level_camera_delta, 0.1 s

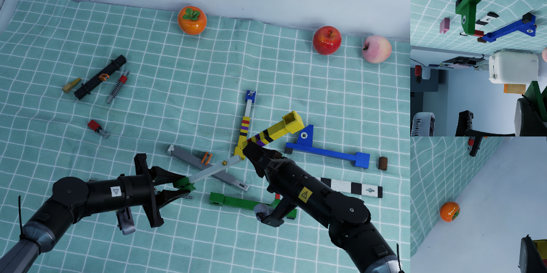R 90 757 314, -62 32 71, -51 -86 -6, 19. L -48 826 269, 85 47 25, -29 2 96, 24. Camera 1022, 0 91 42, 100 0 0

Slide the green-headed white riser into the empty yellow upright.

R491491487506493498481 L500500500500500500476
